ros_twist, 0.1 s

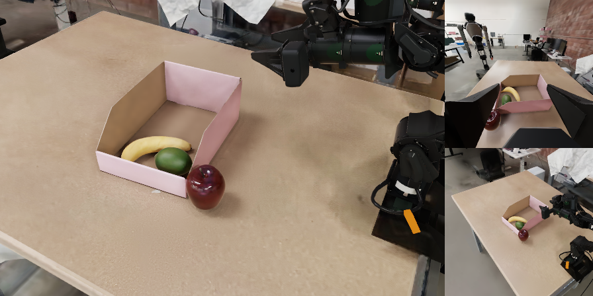R 286 19 298, 97 4 -24, 4 -100 0, 81. Camera 39 628 610, 36 -68 -64, -87 -49 3

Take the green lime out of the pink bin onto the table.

twist: {linear: {x: 0.183, y: 0.085, z: -0.123}, angular: {x: -0.15, y: 1.16, z: 0.16}}
gripper: {position: 0.081}
